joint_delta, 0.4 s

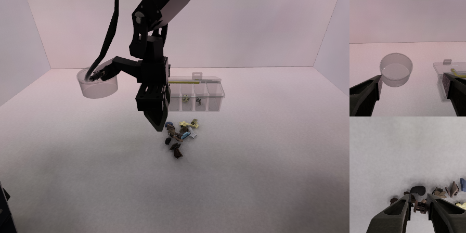R joints 52 30 9 -2 52 -31, 252 48 71, -1 -2 -100, 100 -6 -1, 16. L joints -5 -55 61 -5 19 0, 270 268 335, 90 -12 -42, -9 -99 10, 69. Camera -101 11 337, 81 1 -59, 1 -100 -1

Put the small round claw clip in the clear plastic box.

R499489498501500497493
